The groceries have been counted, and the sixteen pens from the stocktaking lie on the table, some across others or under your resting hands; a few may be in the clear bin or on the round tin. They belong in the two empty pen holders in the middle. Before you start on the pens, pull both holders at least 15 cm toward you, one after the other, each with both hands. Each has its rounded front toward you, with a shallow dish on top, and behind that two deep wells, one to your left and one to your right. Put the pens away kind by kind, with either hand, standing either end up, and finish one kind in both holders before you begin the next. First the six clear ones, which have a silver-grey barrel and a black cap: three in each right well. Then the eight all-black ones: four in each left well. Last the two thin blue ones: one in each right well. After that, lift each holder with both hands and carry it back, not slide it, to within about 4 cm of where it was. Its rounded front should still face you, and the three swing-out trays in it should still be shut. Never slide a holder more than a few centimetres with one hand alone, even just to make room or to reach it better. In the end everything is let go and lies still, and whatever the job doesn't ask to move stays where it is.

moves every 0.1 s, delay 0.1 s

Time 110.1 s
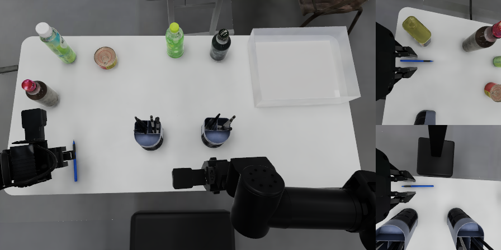C577 R517691253483599500493499600028e596617227 L411692268498598517599499515029e381613191

R499505497500500497500 L494503499498499501500
R499503498 L496502499
hold
hold
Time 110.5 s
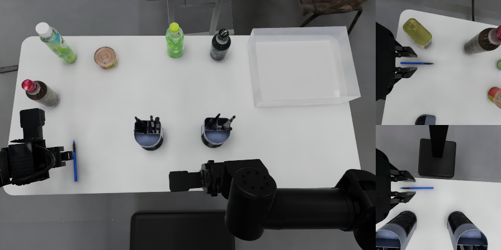C577 R516693251486599499492500600028e593618228 L409694268497599514599501516029e382613192

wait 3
R495504501 L500505505
R490509501 L500510510
R482517499 L500517518
R477523498 L499522524
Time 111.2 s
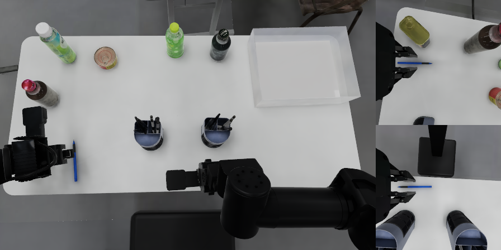C577 R515695252486599500492499600028e592619229 L409696269497599514599501515029e383615194

R476524497 L500522523
R479524497 L501520519
R487521498 L501517511
R495518497 L501515504
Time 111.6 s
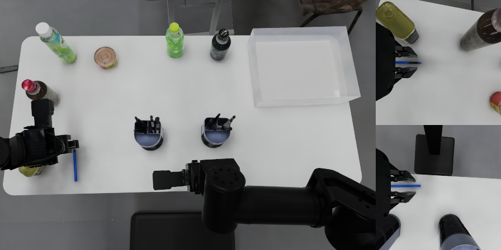C577 R506703252486599500492499600028e582625229 L408705278497599514599501515029e390619202

R500513498499500500482 L500510501500500499481
R500509498499500500482 L500506500500500500481
R500504499499500500483 L500502501500500500483
R499502499500499500492 L501501500500500500493
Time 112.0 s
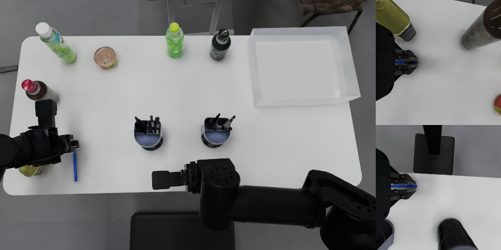C577 R504709252486599499492499600011e581627228 L408709279498599514599500515011e392621203

hold
R500501498
R500501498
hold
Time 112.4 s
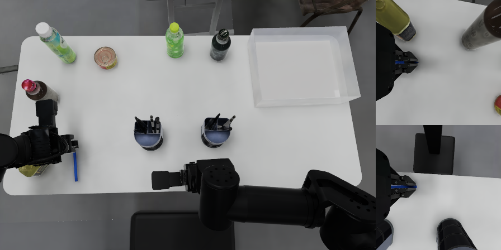C577 R504709252486599500492499600007e580627228 L409709279498599514599500515007e392621203

R500500498499500500493 L499499500500500500493
R500500498499500500493 L499499500500500500493
R500495499499500500494 L500492500500500500494
R500490499 L500485500500501500494
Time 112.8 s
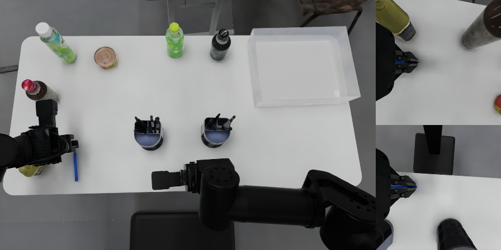C577 R504709252486599499491500600007e581627228 L409709279498599514599500515007e391621203

R501481503502501502494 L505478500505501500494
R503475505502502505494 L511475500509501500494
R506474509504505511494 L521476496514503499494
R510476511505506515494 L526477494517504499494
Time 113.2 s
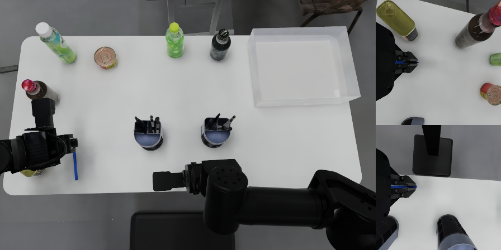C577 R504702252481598501493498600007e585625226 L413700280498597524599499514007e387619197

R513478509505507517494e544498468 L529479490518505499494
R513478510505508518494 L530480490518505499494
R514477511505508518494 L531480490518504498494
R515478511505508517494 L531479490518504498494
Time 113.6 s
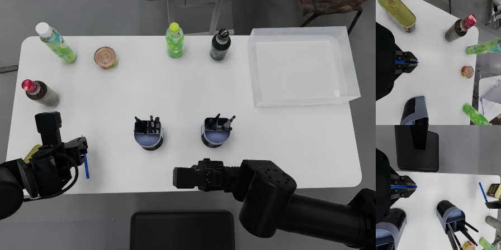C577 R507692256457590510503491600007e602624215 L424689279500586550600495508007e382616185

R515479510505507517494 L530479490517505499494
R515479510505507517494 L531480491517505499494e501506477
R516479510505508516494 L531479492518504498494e504510478
R515479510505508516494 L533480491518504497494
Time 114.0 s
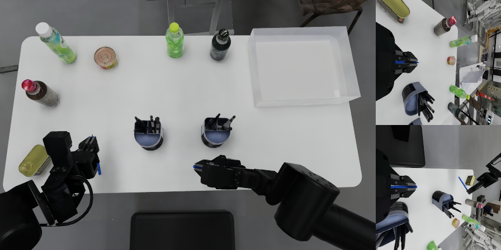C577 R511682260436574520515486598007e614621201 L436679278504569572600494500007e381616176

R515480510505507516494 L533481490517504498494
R517481511505507516494 L533481490517504498494
R517481511505508516494 L533479492518504497494
R516482510505508516494 L533480492517504497494
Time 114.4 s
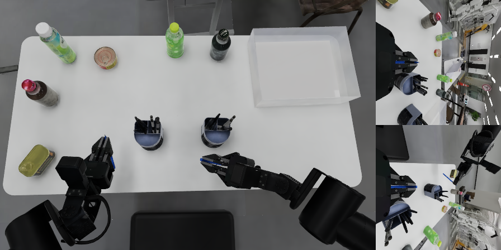C577 R515672264422554532528485595007e621616191 L449668277509545589600494493007e384622169

R515482510505507517494 L533480492517504498494
R516482510505507517494 L532480493518504498494
R516482510505507516494 L531481494518504498494
R515481510504507516494 L531481494517504498494
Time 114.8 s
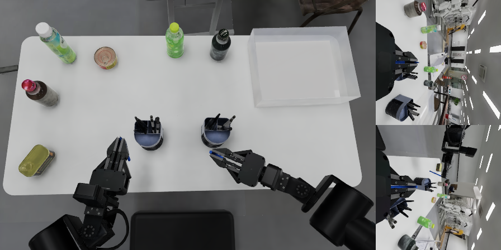C577 R520663268414529543541488590007e623615185 L462658275515519597599496486007e391629166

R513480511504507517494 L531480495518504498494
R513480511505507517494 L530478496518504499494
R511484509504506514494 L522486497512502499494
R508489507503504510494e490514491 L513493499507501499494e513510498
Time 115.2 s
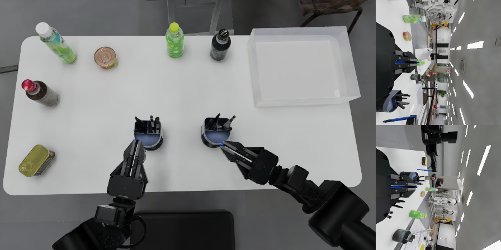C577 R525654272414507551550493586007e621619182 L472650273520495598598499480007e398636165

R506490505503503508494e491512493 L508496500504501500494
R506492505502503506494 L505497500503501500494
R504494504502502505494 L504497500503501500494
R504493504502502505494 L503499500
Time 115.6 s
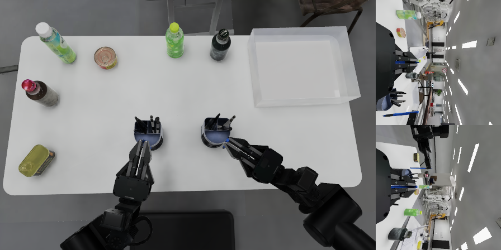C577 R527650274417494555555497583007e618623179 L476647272521487597598500479007e402639165

R504494504501502505494
R504493504501502504494
R504494504501502504494
R503497503
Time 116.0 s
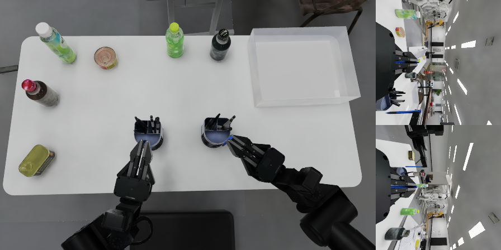C577 R528648275418488557557500582007e616625179 L477647272521486597598500479007e402639165

hold
hold
hold
R501500507 L500501507
R501501514 L500502514
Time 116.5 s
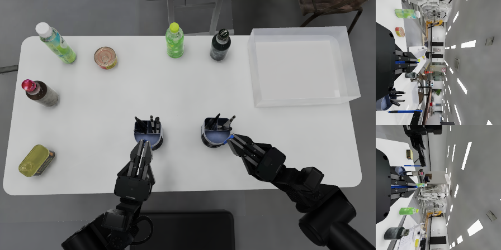C577 R529647276419486557558501582007e615626179 L477647273522486597598501478007e403640165

R501501525 L500502525
R502502532 L500503532
R502503531 L499503532
R501504527 L499504529
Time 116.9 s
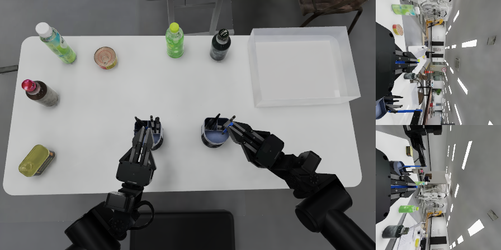C577 R529649285419486557558501582007e611630183 L478649282522486597598500478007e406642170

R500512516 L499511518
R500519507 L499517508
R499525501 L499526501
R499527501 L499528499
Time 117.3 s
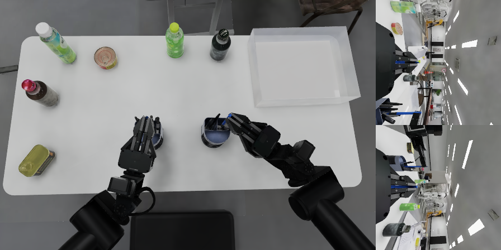C577 R529655290419486557558500582007e605634187 L477654288522486597598500478007e410644174

R499527500 L497529498
R498527500 L496528497e513506495
R498523500500500499504 L496524497e512506495
R499519501 L494522497
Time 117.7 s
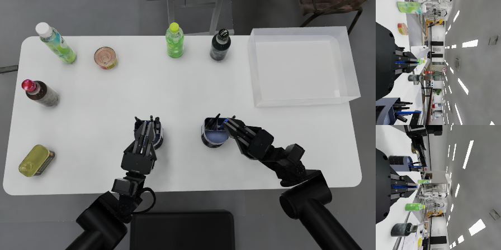C577 R529664290419486557558500582007e599638188 L477663288522485596597501478007e414646174

R500510501501500500519 L496514498499499500518
R499504501500500500519 L498507499499499500518
R500499500500500500518 L499501499500500500520
R501497500500500500508 L498500498500500500510
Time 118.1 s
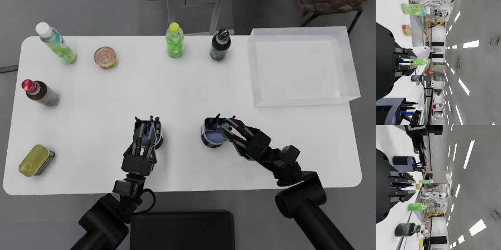C577 R529669290419486557558500582023e596640189 L475669287521486597598500478022e416647173

R507490496 L497492491500500500505
R513484491 L496485485
R512477488 L495478483
R508474487 L495474483
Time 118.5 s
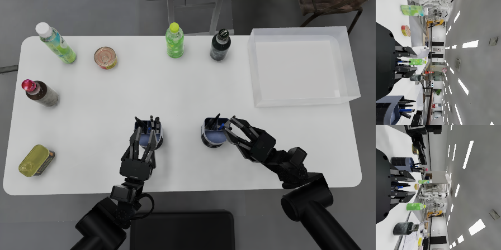C577 R531666288419486557558500582028e600638187 L475665284522486597598500478028e414646170

R504477489e517489485 L497476487
R502482492e511492488 L498482491
R500490496 L498491495
R501497499 L498498498
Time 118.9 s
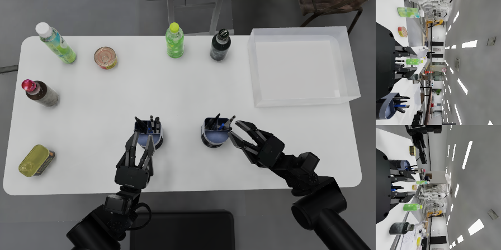C577 R533657284419486557558501582028e607634182 L475656279522486597598500478029e408643166

L498502500
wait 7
R500501500498502499500 L502502500497501500500
R501501500495503498500 L504503500493501500500
R501501498492505498500 L509503499489503500500
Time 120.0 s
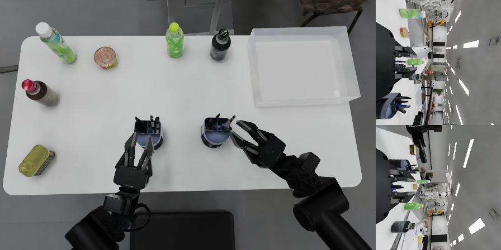C577 R533657284420489559560501580029e609632181 L474657279522490597598499478029e406642166

R501501498490506497500 L512504499486505499500
R500503497489506497500 L513504499485505499500
R501502498488507497500 L513503500484505500500
R500502497488507497500 L513502501484505500500
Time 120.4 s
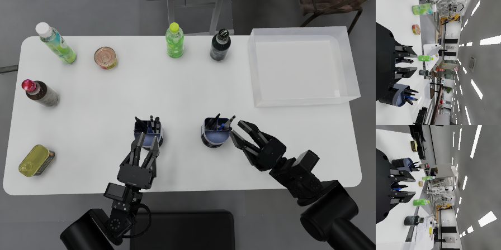C577 R534658285427502568568510573029e615626179 L479661278527512596596493474029e403640167

R500501497488507497500 L512500502485505499500
R500502497488507497500 L512501502486504499500
R500502497488506496500 L511501502486504500500
R502505497488507496500 L516505502485505500500
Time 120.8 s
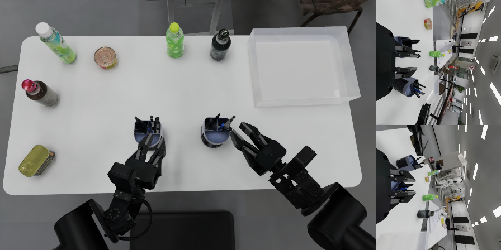C577 R535660284436519574576518562029e620620178 L483665278533535588594485470029e402639172

R504507497489507497500 L521507504485504499500
R509517494489506497500 L527511504487504499500e524514519
R513525493489506497500 L528514505490503499500
R514526493490506497500 L526514504491502499500
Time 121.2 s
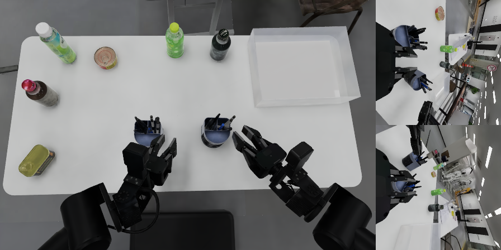C577 R539666283445535576583523550029e623616178 L492671278539553576592477469029e407642180

R507514496495503499500 L516507502495502499500
R506512497496502499500 L514505502496501499500
R508515497495503499500 L514509501495501500500
R508515496495503499500 L515508501495502499500
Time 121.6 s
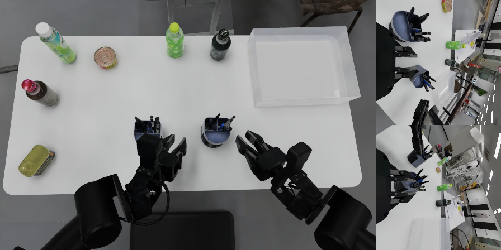C577 R542673281450543575586525544029e623616178 L498676279540559570592474469029e413645184

R506513496496503499500 L512505502496502499500
R505511497497502499500 L510504502497501500500
R504509497497501499500 L509503501498501500500
R503508498497502500500 L508503500498501499500
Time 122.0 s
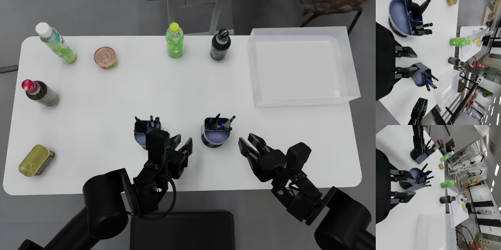C577 R545677280453547574588525540029e623616177 L502679279542563566591472469029e417646187

R503507498e497504496 L507503500498501499500
R503508498498501500500 L508503500498501500500
R503507498498501499500 L508502501498501500500
R501503500 L505500501
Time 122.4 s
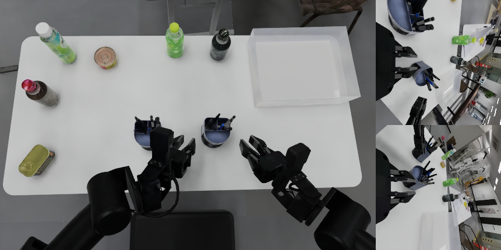C577 R546680279455550574589526537029e623616176 L504681279542565563591471469029e419646188

L502499501
L502499500
L502499500
L502499500
hold
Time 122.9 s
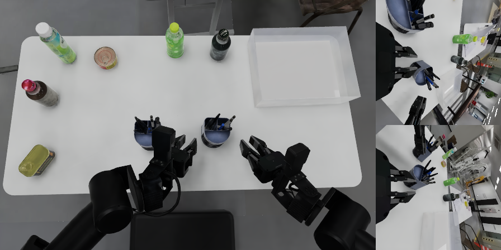C577 R547681279456551573590525537029e622617176 L505681279543565562590470469029e420647189

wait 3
R499503504 L501503505
R498507508500501500500 L503506509
R497512516 L505512516
R496517521 L507517521
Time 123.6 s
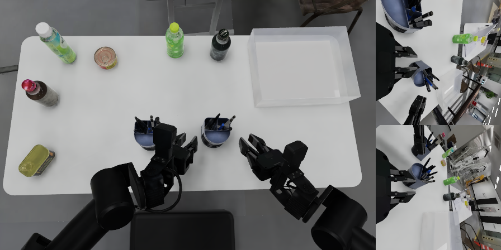C577 R547682281456551574590525536029e621619177 L506682281543566562590470469029e421647190

R495517524 L507518522500501500500
R494516524500501501500 L508517522
R493511519 L509511517
R491506513 L510506511
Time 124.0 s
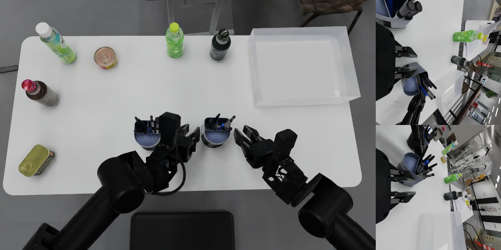C577 R544690290457551574590526535029e614627182 L509690290543566562590470469029e426646196

R489502507 L512502505
R489500503 L511501502
R490500501 L511500500
R490500501 L510499499e501498506
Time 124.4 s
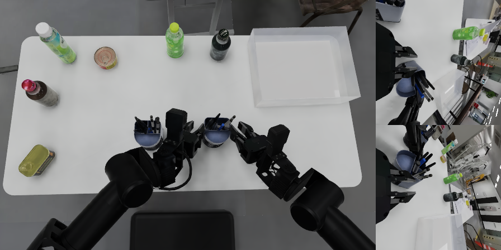C577 R541691293457551574590526534029e611630184 L512692293543566562590471469029e429646199

R490499499 L510498498e498497507
R489497497 L509497496
R489491496 L509490495
R489484496 L508484495499502498500
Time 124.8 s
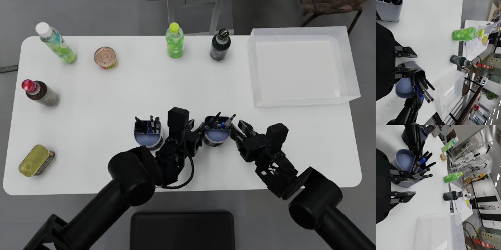C577 R541691294459552575591524533028e610631185 L512692293541566563591472470028e429646201

R490477497501498502500 L509476496500502497500
R490473498501498502500 L509472497501502497500
R491478498500498502500 L510477496500502497500
R491483498501497502500 L510482496500502497500
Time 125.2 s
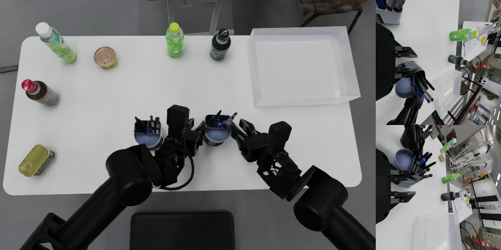C577 R541685294460553575591524532028e613628185 L512685293540566563591473470027e428645202

R491489498501497502500 L510489496500502497500e497497506
R491493497 L510492496500502497500e497497505
R490495497 L509495496500503498500
R489495496 L508496496500502498500
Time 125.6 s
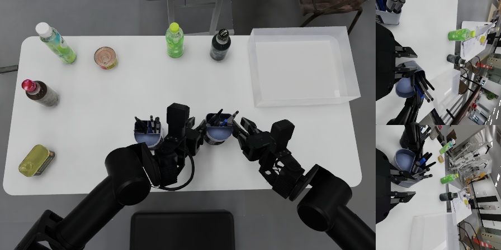C577 R541683294459552575591524533028e614627185 L512683293541566563591472470027e427644203

R489495496 L508496496
R490495496 L509496496500502498500
R490496496 L509496495500502498500
R490496496 L509496495500502498500
R490496497 L509496495500502498500
R490496497 L509496495500502498500
R490496496 L509496495500502498500
R490496496 L509496496500502497500
R490496497 L509496495500502497500
R490496502 L509496501499502498500
R490496507 L509496507499502498500
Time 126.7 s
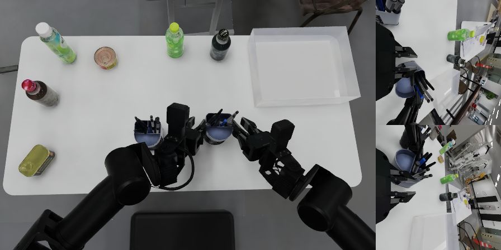C577 R541682294459552575591524533028e613627186 L512683294541566563591472470027e427644204

R490495519500499502500 L509494518500503497500
R490495528 L509494526500503497500
R490494532501499502500 L509493531500502498500
R491494533 L510493532501502498500
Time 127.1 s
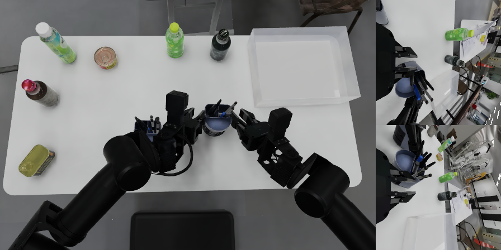C577 R541683303460553575592524532028e610630191 L512683303542566562591472469027e429641210

R491495533501499502500 L510494533501503498500
R491495533 L509494532500503498500e511481528
R491494533501500502500 L509493532500503498500e511479528
R491494534 L509493533501503498500
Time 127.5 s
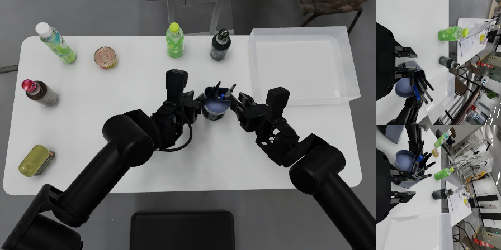C577 R541683316460553575592524531028e604632200 L512683316543566561590471468027e434635220

R491495533 L509494532
R491496532 L509495530
R491503524 L510502523
R491509518501499502500 L510508516
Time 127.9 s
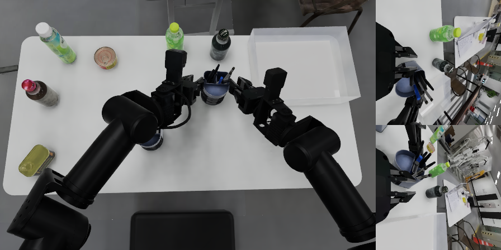C577 R540683328461553576592524531028e597632209 L511683328544566561590471467027e439629228

R491514509e483506507 L509512507e514488510
R490513504 L509512503e511491507
R490509501 L509508500
R491508499 L509506498
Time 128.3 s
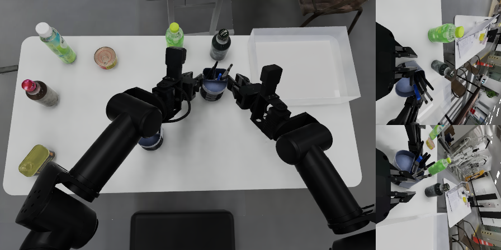C577 R540689333461552576592524530028e591633213 L511690334544566561590471467027e445624232

R491505499 L510503498
R491503499 L510502498
R491501498 L509500497
R492501498 L508499496
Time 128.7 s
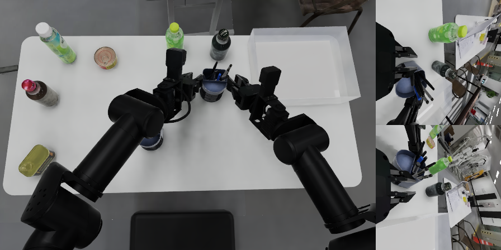C577 R540691333461552576592525530028e590634213 L511692334544565562590471467028e446624232

R496500497 L504498496
R500500497 L500498497e492496503
R505497495 L495495497e485497503
R509494494 L489493498
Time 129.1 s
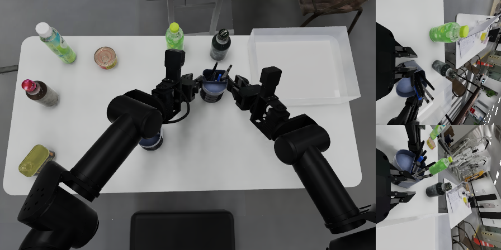C577 R540691333460551576591526531028e591634213 L511692333546565561589469466028e444624232

R510483488 L488483492
R509474483 L488475485
R506467480 L492467481
R505465479 L492465480
